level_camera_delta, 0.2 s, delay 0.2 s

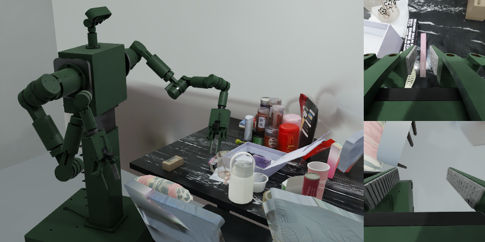R -267 753 1346, 29 95 -12, -36 0 -93, 85. L 159 808 1780, -18 81 -55, -90 9 43, 26. Camera 854, 0 34 94, 100 0 0

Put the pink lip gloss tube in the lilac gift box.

L500519500500500500502
